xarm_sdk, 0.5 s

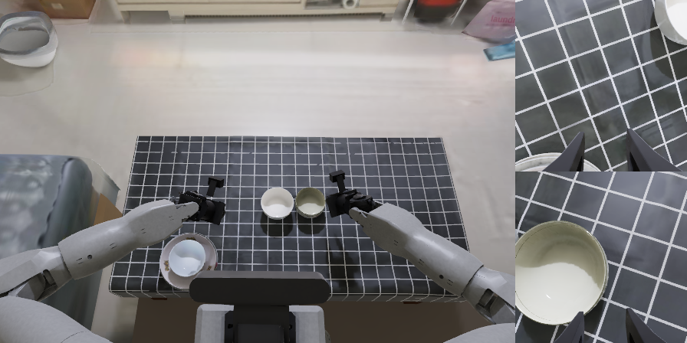R 557 -234 116, 48 25 -84, 34 -94 -8, 29. L 492 140 160, 26 -29 -92, -35 -92 19, 28. Camera 61 -8 1307, 45 2 -89, 1 -100 -2
right.set_servo_cartesian([556.7, -233.8, 115.5, -174.3, -32.2, 17.1])
right.set_gripper_position(272)
left.set_servo_cartesian([492.2, 140.4, 160.2, 168.6, -19.7, -17.0])
left.set_gripper_position(269)

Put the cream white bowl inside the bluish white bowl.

right.set_servo_cartesian([556.6, -233.7, 115.5, -174.3, -32.2, 17.1])
right.set_gripper_position(285)
left.set_servo_cartesian([526.9, 92.1, 162.9, 170.4, -19.8, -19.6])
left.set_gripper_position(279)
